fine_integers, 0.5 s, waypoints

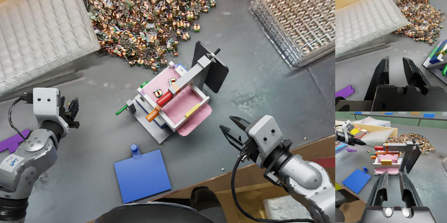R 241 -120 178, 66 63 -40, 69 -72 0, 22. L 316 244 96, 82 -5 -57, -4 -100 3, 29. Camera 107 3 718, 28 0 -96, 2 -100 0
24126,-12009,17842,-21667,-8735,-14136,2220,31597,24393,9578,27420,-287,14407,2883

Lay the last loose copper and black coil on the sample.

24097,-11984,17834,-21666,-8755,-14122,2198,30379,26703,4981,29097,1684,12911,2847
